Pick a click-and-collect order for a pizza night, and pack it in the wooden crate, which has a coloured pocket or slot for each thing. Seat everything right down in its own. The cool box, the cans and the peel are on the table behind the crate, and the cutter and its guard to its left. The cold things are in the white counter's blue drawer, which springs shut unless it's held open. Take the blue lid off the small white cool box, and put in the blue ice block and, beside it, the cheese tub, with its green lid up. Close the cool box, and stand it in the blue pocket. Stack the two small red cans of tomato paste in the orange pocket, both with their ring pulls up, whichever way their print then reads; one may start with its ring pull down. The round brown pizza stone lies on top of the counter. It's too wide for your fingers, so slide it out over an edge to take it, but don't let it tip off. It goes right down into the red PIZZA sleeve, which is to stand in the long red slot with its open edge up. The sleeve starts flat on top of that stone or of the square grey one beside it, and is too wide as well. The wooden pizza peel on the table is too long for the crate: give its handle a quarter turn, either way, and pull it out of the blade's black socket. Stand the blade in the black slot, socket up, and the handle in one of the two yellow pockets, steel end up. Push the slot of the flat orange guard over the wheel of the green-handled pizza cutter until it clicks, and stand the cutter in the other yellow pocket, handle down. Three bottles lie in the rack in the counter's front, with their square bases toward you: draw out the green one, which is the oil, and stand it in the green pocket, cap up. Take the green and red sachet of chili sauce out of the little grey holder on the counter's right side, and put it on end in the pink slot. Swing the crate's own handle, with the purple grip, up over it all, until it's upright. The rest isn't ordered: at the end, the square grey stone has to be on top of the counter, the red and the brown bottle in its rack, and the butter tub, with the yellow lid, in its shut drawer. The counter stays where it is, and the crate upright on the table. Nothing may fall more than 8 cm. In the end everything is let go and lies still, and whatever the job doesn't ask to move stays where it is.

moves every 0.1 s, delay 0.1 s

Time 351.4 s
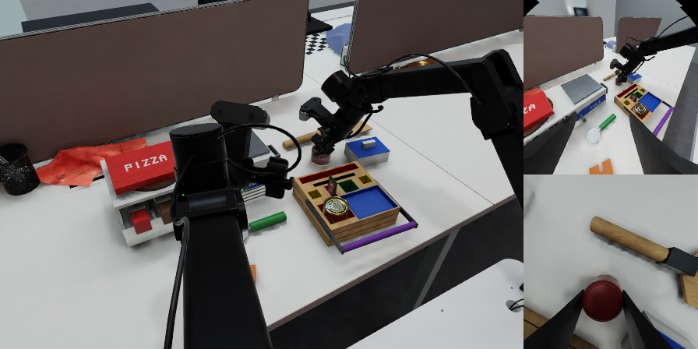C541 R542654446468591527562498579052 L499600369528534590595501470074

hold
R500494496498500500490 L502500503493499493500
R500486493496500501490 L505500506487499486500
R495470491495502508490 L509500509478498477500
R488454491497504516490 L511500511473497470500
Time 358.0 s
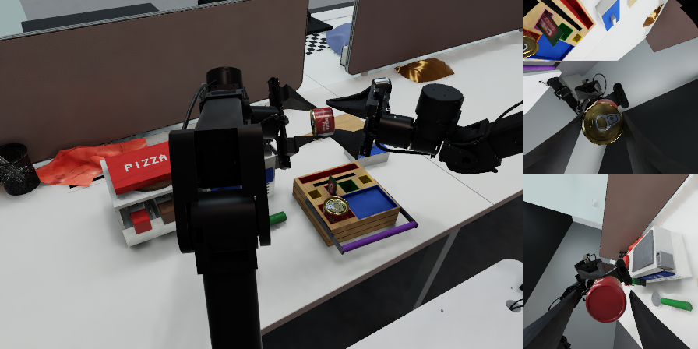C541 R532598397407501536510596524073 L531599396591524533488438578054

R500503500
R501503500
R510504496
R520504492
R529514507500499488500 L501511494505506510490
R534525523500498476500 L503523488509512521490
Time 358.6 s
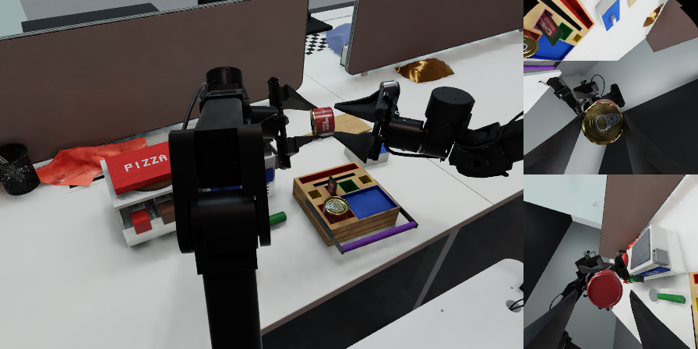C541 R539599397406505535514596525073 L531599396591526532492435576054

R533539535500498465500 L505532486515518531490
R529545538499496461500 L506534486520523535490
R529548540499496459500 L505530490523524536490
R531549540499496458500 L504527493524524535490
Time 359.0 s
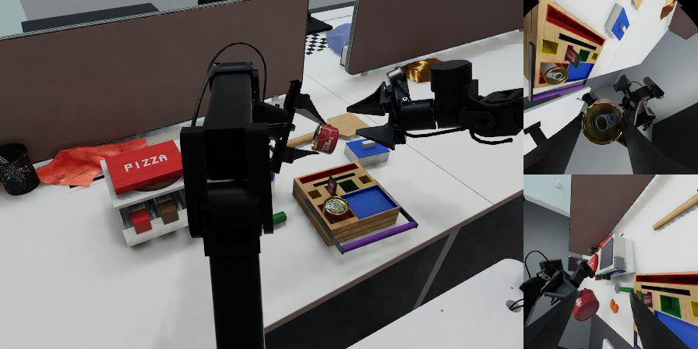C541 R550610411415540534549584525073 L533607392583552520532426559054

R532547539500496458500 L504525498525523535490
R534546541500496458500 L504524501526522535490
R535545541500496458500 L505523501525521535490
R536544541500496458500 L504520500525521535490
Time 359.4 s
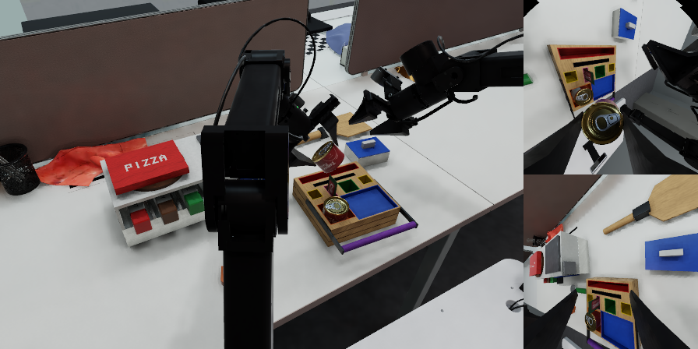C541 R562627431449580531586544528073 L536618390557580520579440515054

R537542541499497459500 L504517500525521535490
R538541541499497459500 L504516501525520536490
R526526523499498473500 L507517500524519534490
R514510505499499487500 L510516499524519532490
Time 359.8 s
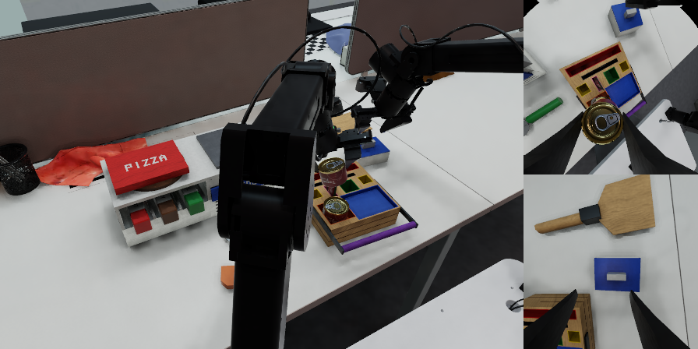C541 R572640445485594530595505531073 L539624388531590532595474481054

R505500499499499497500 L508525494514514521490
R503500500 L506533491505509511490
R503501498 L501523496501503505490
R502501498 L498507502502500504490
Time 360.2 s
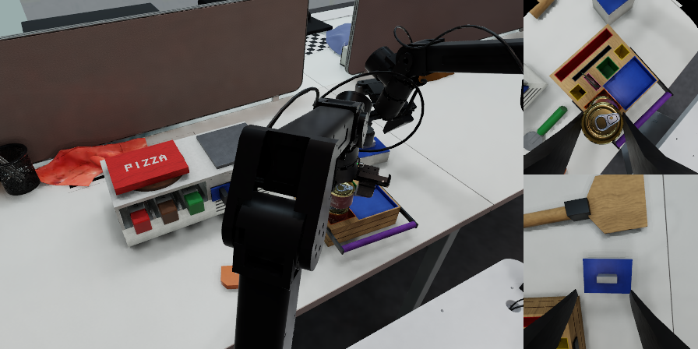C541 R574641445490595530595500532073 L542636383518591538592498461054

R502501499 L499499505503499502490
L498500503
L497500503
L497500502
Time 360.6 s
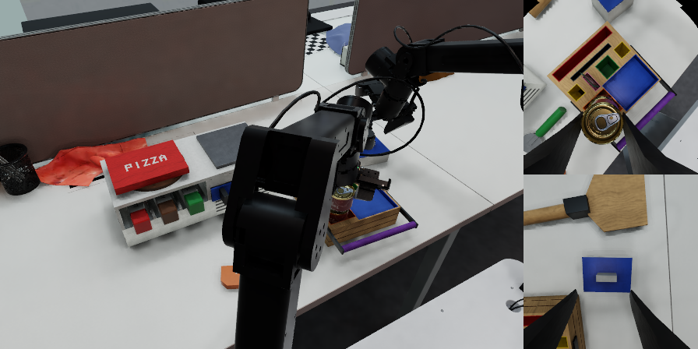C541 R574641445491595529595499532073 L543635384518590540592499461054

L498500502
hold
hold
hold
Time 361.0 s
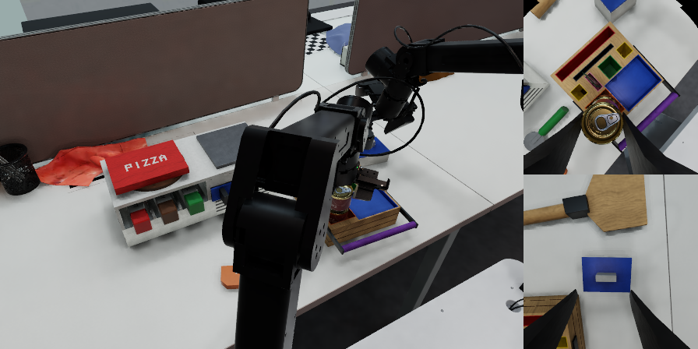C541 R575641445491595529595499532073 L542635384516590541592501462054

hold
L500503501
L499507501
L499509500
L499511499
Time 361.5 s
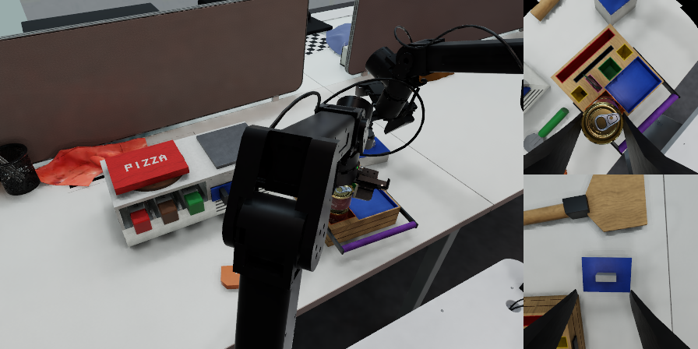C541 R575641445491595529595499532073 L542636385517589542592501462054

L499508499
L499505500
L499503499
L499503499
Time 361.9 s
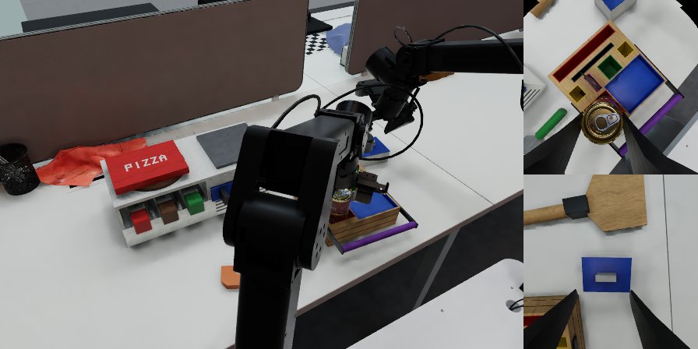C541 R575641445491595529595499532073 L542638385516590541592501462054

L499503499
L499503499
L499503499
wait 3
R500500500500500500480 L499501499499500500515
R500500500500500500480 L500501499499500500515
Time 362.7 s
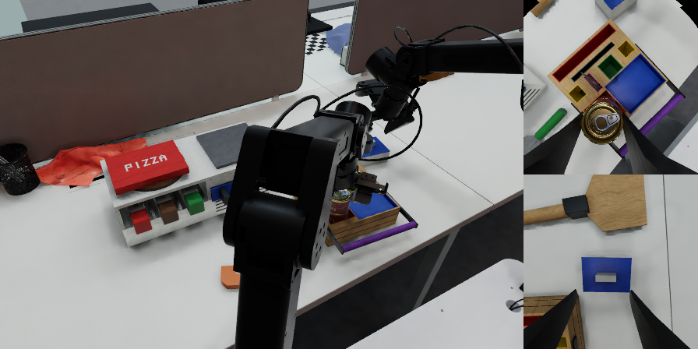C541 R575641445491595529595499532064 L542638385516590541592501462055

R500500500500501500490 L500501499499500500513
hold
hold
hold
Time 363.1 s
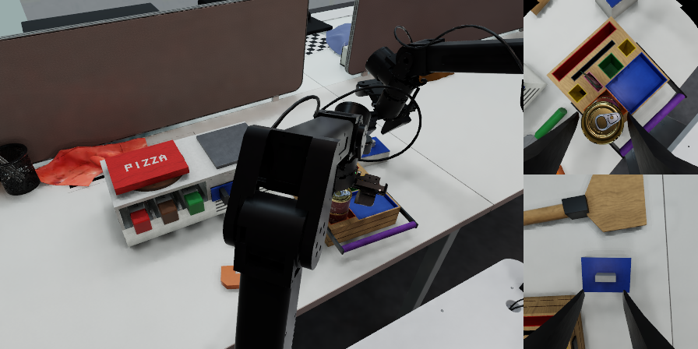C541 R575641445491595529595499532054 L542638385516590541592501462068

hold
R499509503 L499492496
R498518506 L498484492
R497524508 L490477481504496500500
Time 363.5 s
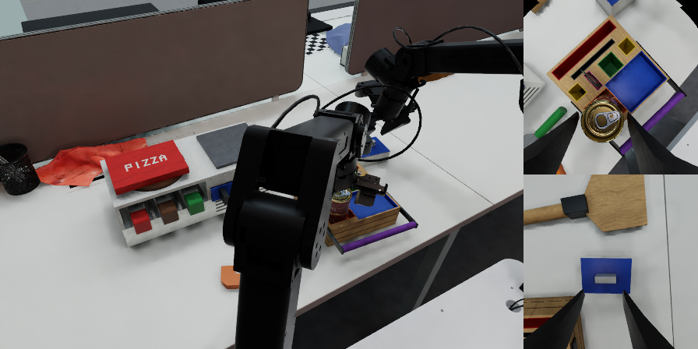C541 R574644446491595529595499532054 L541637383516590540592501461068

R498525508 L483473473509493499500
R498514506 L464485475517485500500
R499505503 L450496482524478501500
R499499502 L441499494528475501500
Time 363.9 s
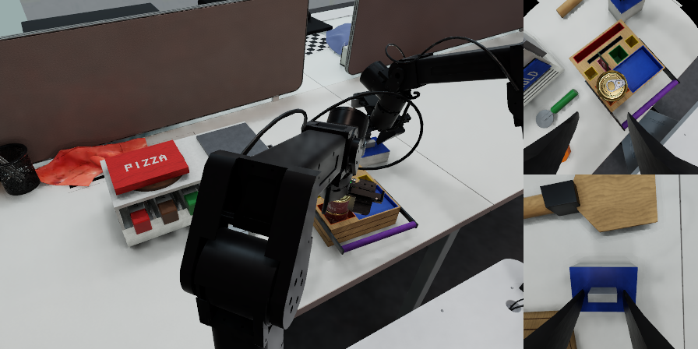C541 R574650448492596528595499531054 L532632373511584553596505472068

L438495503529475501500
L437494509530476500500
L437495509530476501500
L440499513530476501500
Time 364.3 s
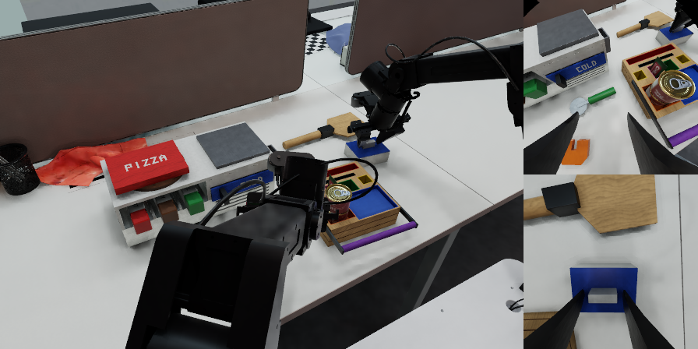C541 R574650448492595529595499531054 L509634371489562577599511505068

L442500517531476501500
L454511527531477502500
L466519535532477502500
L482507523523486501500
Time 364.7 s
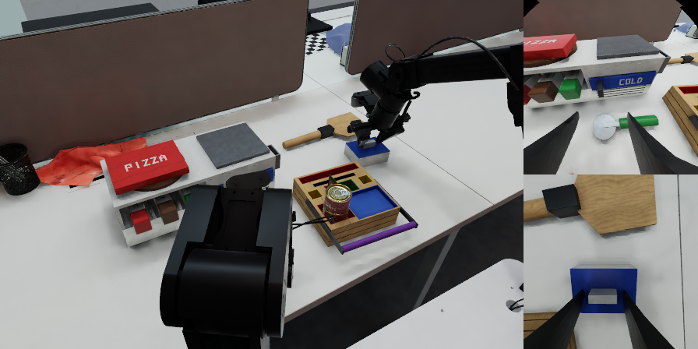C541 R574650448492595529595499531054 L490643379462534586592507538068

L491489508514493500500
L496485502508497499500
L497495499
L497497499
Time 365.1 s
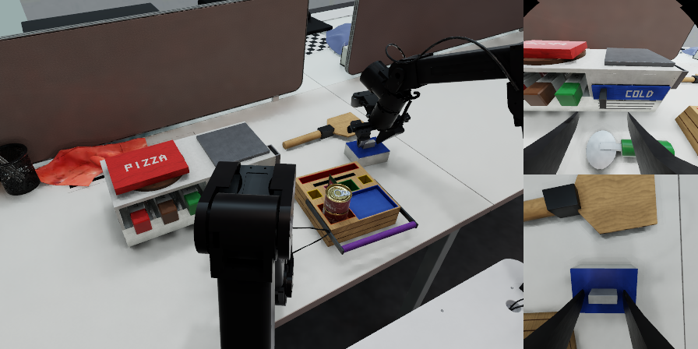C541 R574650448491595529595499531054 L487643384455521587589501546068

L498497499
L498498499
hold
hold
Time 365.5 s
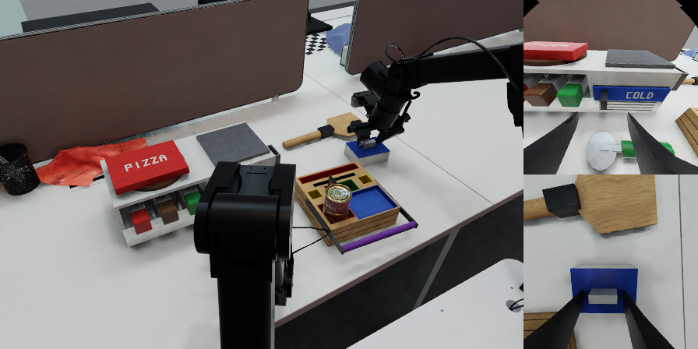C541 R574650448491595529595499531054 L486642383455520587589501546068

R500500500500500499460
R500500500500500499460
R500500500500500499461
R500500500500500500465
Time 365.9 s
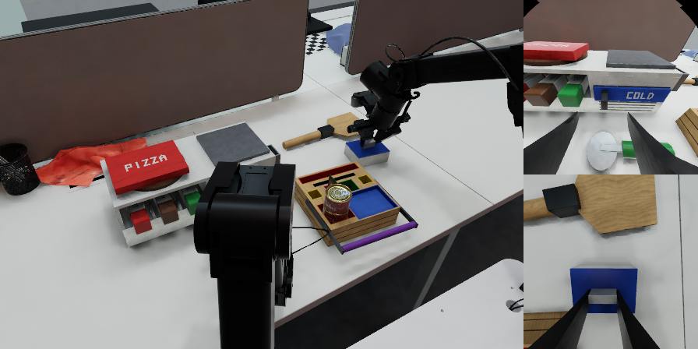C541 R574650448491595529595499531035 L486642383454520587589501546068

R501500500500500500465
R500500500500500500465
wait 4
R500494500
R500487500
R508484488
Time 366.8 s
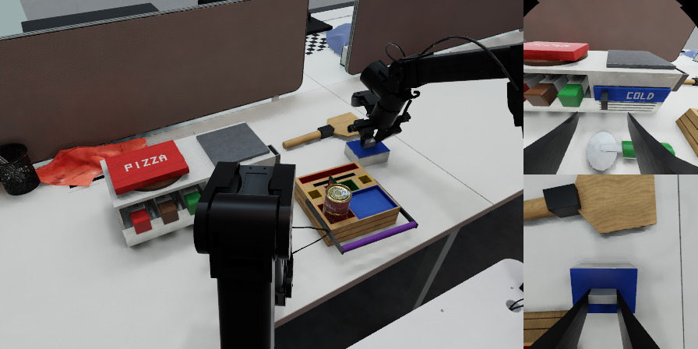C541 R574649448492595529595499531035 L486642383454520587589501546068

R515483476
R513487479
R514495479
R518501473
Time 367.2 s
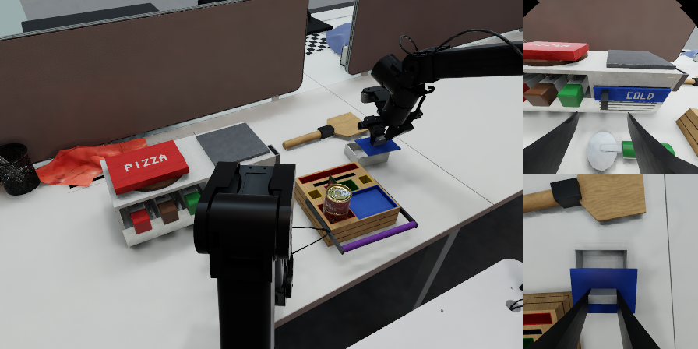C541 R579644441492595529595499531036 L486642383454520587589501546068

R520500469
R511497483
R508507488
R508517487
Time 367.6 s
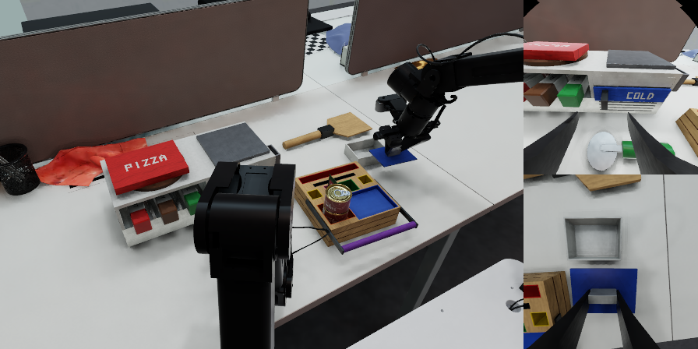C541 R585644431492596528595499531036 L486642383454520587589501546068

R509518486
R503515495
R499513501
R499513503
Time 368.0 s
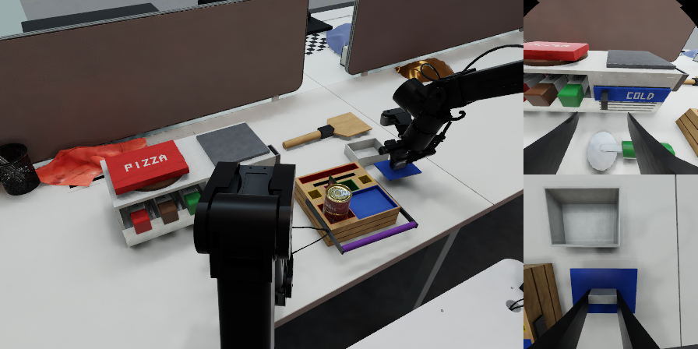C541 R588651427491595529595499531036 L486642383454520587589501546068

R499512502
R500510501
R500509501
R500509501
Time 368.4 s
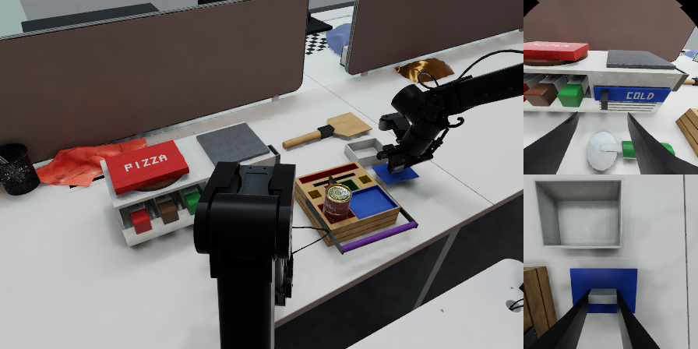C541 R587655427491595529595499531036 L486642383454520587589501546068

R500510501
R500510500
R500507500
R500504501
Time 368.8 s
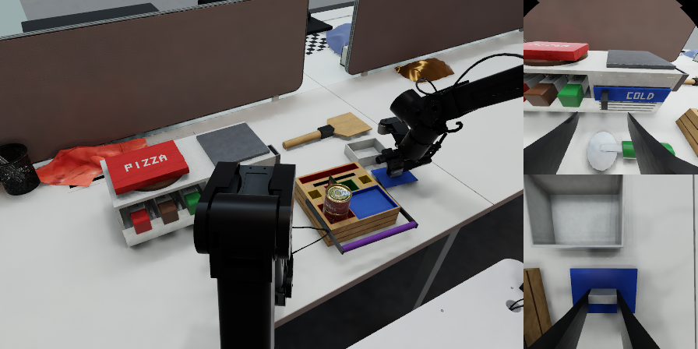C541 R587657427491595529595499531036 L486642383454520587589501546068

R500502501
R500502500
R500502500
R500502500
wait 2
